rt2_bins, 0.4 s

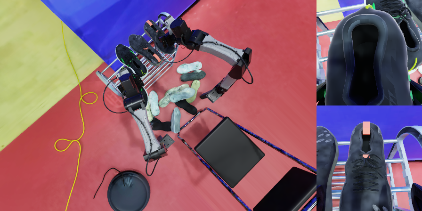R 504 -216 654, 76 -3 -64, -3 -100 0, 98. L 440 138 669, 60 -19 -78, -25 -97 5, 83. Camera 193 150 1432, 4 -4 -100, -70 -72 0

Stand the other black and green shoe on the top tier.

0 128 128 128 128 128 128 0 159 129 108 135 124 145 123
